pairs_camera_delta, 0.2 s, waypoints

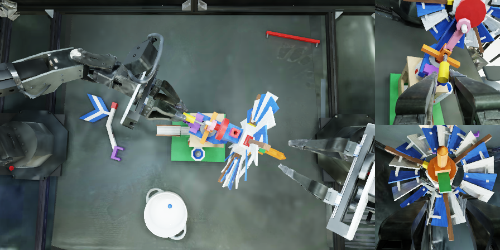R 163 50 363, -66 -25 71, -43 90 -9, 32. L -12 -25 484, 88 41 25, -21 80 -56, 14. Camera 694, -2 -9 -100

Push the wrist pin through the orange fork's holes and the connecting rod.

R: rotation rx=+0.0 ry=+0.1 rz=+0.0 grip=+1 | L: position x=+4 y=+2 z=+0 rotation rx=+0.0 ry=+0.6 rz=+0.4 grip=-14
